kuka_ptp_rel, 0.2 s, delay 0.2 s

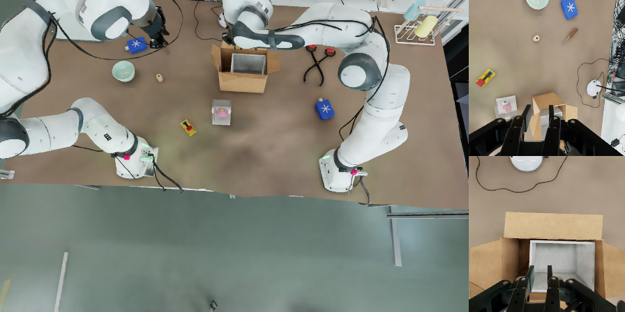R joints 28 31 33 -82 -28 110 63, 466 16 260, 17 -5 -98, 4 -100 6, 24. L joints -43 -43 -1 -135 10 110 -132, 315 283 464, 34 -8 -94, 94 -4 34, 31. Camera -317 -10 1201, 26 1 -97, 6 -100 1

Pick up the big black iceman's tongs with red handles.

R: PTP_REL {A1 -2.73, A2 -1.62, A3 0.25, A4 -3.20, A5 1.02, A6 1.98, A7 -4.68}
R: GRIP(24.1)
L: GRIP(30.5)
